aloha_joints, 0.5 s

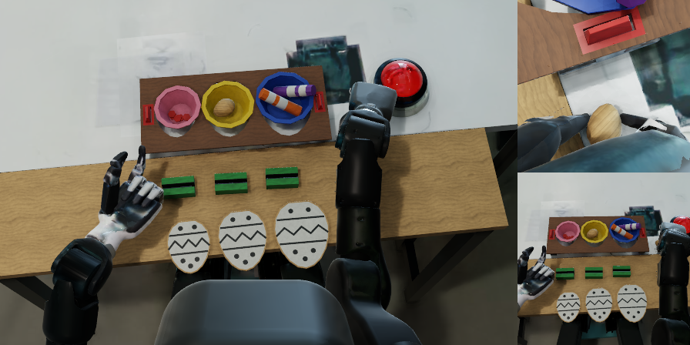R joints -53 6 -24 32 -108 11 49, 605 -178 21, 7 25 -97, 97 -23 1, 28, tips -30 103 171, -36 152 183, -33 98 111, -53 109 113, -68 107 107. L joints -14 21 0 -16 -120 17 49, 460 214 163, 56 -16 82, 70 -43 -56, 48, tips -27 122 120, -20 198 118, -5 129 78, 15 132 75, 29 136 74. Camera 20 3 1215, 37 0 -93, 0 -100 0
[-0.236, 0.371, 0.005, -0.279, -2.094, 0.301, 0.853, 0.80, -0.027, 0.122, 0.120, -0.020, 0.198, 0.118, -0.005, 0.129, 0.078, 0.015, 0.132, 0.075, 0.029, 0.136, 0.074, -0.928, 0.107, -0.427, 0.550, -1.886, 0.192, 0.849, 0.38, -0.030, 0.103, 0.171, -0.036, 0.152, 0.183, -0.033, 0.098, 0.111, -0.053, 0.109, 0.113, -0.068, 0.107, 0.107]

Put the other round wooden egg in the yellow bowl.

[-0.235, 0.371, 0.004, -0.280, -2.095, 0.300, 0.851, 0.87, -0.027, 0.122, 0.120, -0.020, 0.198, 0.118, -0.005, 0.129, 0.078, 0.015, 0.132, 0.075, 0.029, 0.135, 0.074, -0.986, 0.110, -0.412, 0.418, -1.894, 0.120, 1.032, 0.00, -0.030, 0.102, 0.171, -0.036, 0.152, 0.183, -0.033, 0.098, 0.111, -0.053, 0.109, 0.113, -0.068, 0.107, 0.107]
